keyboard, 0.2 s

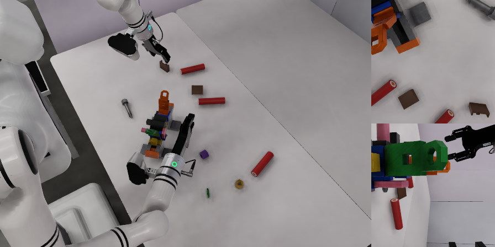R 12 751 535, 30 10 95, 2 -100 10, 28. L -90 766 818, 26 93 27, -80 5 60, 54. Camera 935, 0 82 57, 100 0 0

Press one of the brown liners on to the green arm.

R> x1 L> a1 f14 w25 i2 e2 l1
